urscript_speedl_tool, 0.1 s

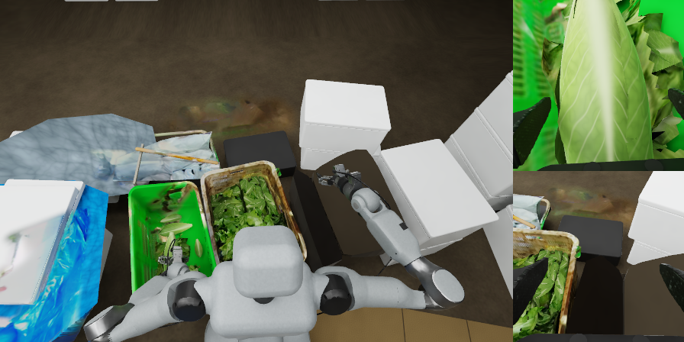R 343 1111 706, -24 57 78, 95 -2 31, 100. L -420 1530 427, -35 82 46, 93 34 11, 100. Camera 1762, 1 85 53, 100 -2 0

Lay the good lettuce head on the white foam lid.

speedl(in_tool([0.000, 0.000, 0.000, 0.00, 0.00, 0.00]), a=5) # right
rq_move(0) # right
speedl(in_tool([0.006, -0.004, 0.005, 0.00, 0.00, 0.00]), a=5) # left
rq_move(0) # left
